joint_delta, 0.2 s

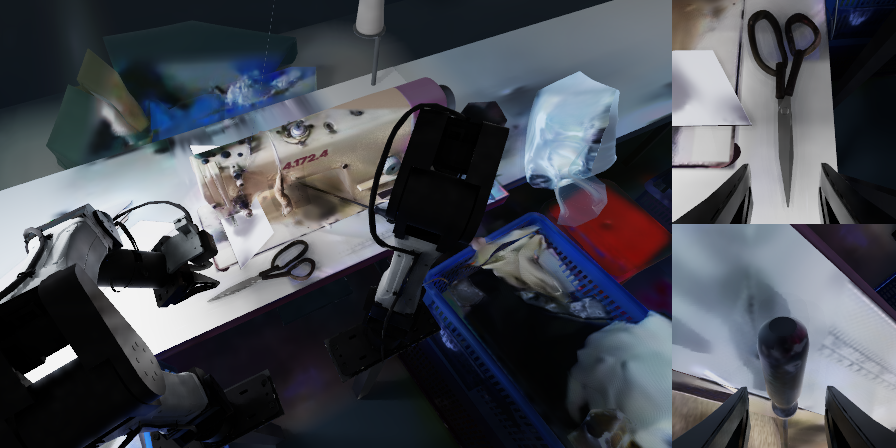R joints -48 95 52 -48 -20 94, 218 -317 35, 25 23 -94, -62 78 2, 45. L joints 9 84 51 -64 39 101, 217 88 100, 0 -64 -77, -100 -2 2, 40. Camera -126 2 703, 47 -24 -85, -44 -90 0

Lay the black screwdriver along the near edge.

R502514476542500504501 L500500500500500500499
